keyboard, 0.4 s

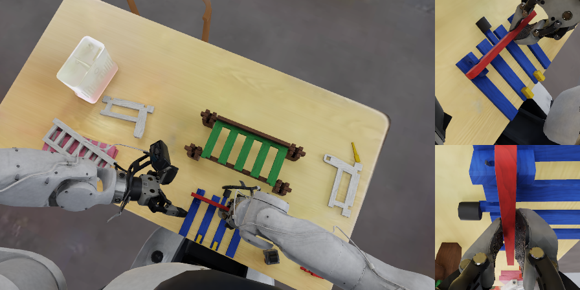R 32 876 25, -24 96 11, -39 1 -92, 10. L -89 781 63, 86 50 -5, 28 -56 -78, 119. Camera 920, 0 97 24, 100 0 0

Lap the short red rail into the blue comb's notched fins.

R> f10 w1 x10
